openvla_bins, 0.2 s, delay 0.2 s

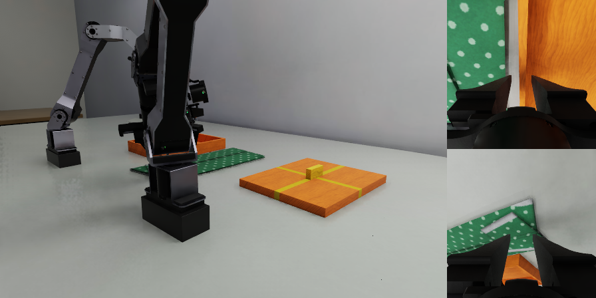R -160 11 746, -4 79 62, -97 13 -22, 33. L -113 -4 1019, 19 90 40, -70 -16 69, 29. Camera 260, 0 -97 -23

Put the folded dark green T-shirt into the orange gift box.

127 135 131 128 124 129 94 124 117 123 128 130 128 93
